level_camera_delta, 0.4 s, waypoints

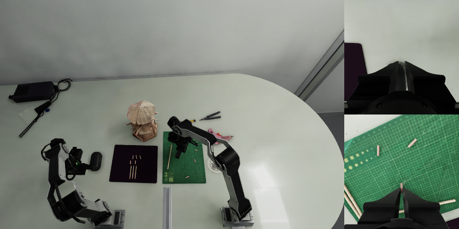R 35 976 429, -1 100 -1, -38 -1 -93, 3. L -454 919 287, 0 100 -1, -100 0 0, 12. Camera 1015, -2 83 56, 100 2 0

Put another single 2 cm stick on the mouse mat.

R396481473500551514497 L500500500500500500501
